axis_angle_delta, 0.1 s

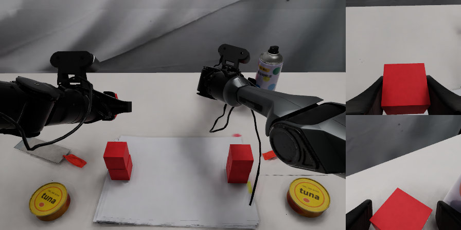R 624 -178 30, 69 -44 -57, -54 -84 -1, 66. L 424 150 133, 75 -17 -64, -16 -98 7, 40. Camera 10 -13 488, 73 4 -69, 1 -100 -4

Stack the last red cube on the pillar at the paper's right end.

right position: 0.0 0.4 -0.6; rotation: 0.55 0.61 0.57 1.3
left position: -6.2 -1.7 1.3; rotation: 0.06 -0.56 0.83 7.2; gripper: 0.0
